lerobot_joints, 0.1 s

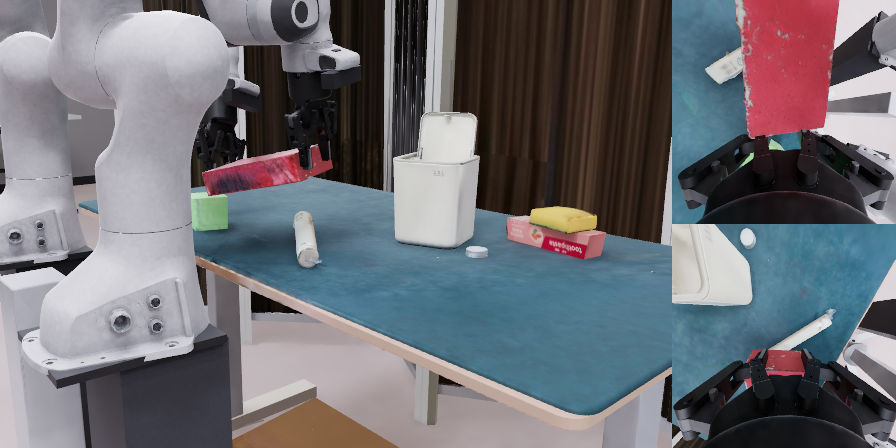R joints 17 -14 9 -155 5 150 45, 395 -64 177, 14 7 -99, -92 -36 -15, 53. L joints -8 -13 3 -160 -25 136 41, 324 168 121, -17 -29 -94, -93 -28 25, 40. Camera -300 -1021 324, 60 77 -22, 79 -61 0
{"right_j1.pos": 16.6, "right_j2.pos": -13.6, "right_j3.pos": 8.9, "right_j4.pos": -154.8, "right_j5.pos": 4.8, "right_j6.pos": 150.0, "right_j7.pos": 45.4, "right_grip.pos": 62, "left_j1.pos": -8.4, "left_j2.pos": -12.7, "left_j3.pos": 2.7, "left_j4.pos": -160.5, "left_j5.pos": -25.5, "left_j6.pos": 136.5, "left_j7.pos": 40.9, "left_grip.pos": 47}

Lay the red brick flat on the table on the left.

{"right_j1.pos": 20.0, "right_j2.pos": -10.8, "right_j3.pos": 12.0, "right_j4.pos": -148.1, "right_j5.pos": 6.7, "right_j6.pos": 143.8, "right_j7.pos": 48.1, "right_grip.pos": 62, "left_j1.pos": -5.2, "left_j2.pos": -20.6, "left_j3.pos": 3.4, "left_j4.pos": -160.9, "left_j5.pos": -21.1, "left_j6.pos": 128.9, "left_j7.pos": 36.2, "left_grip.pos": 48}
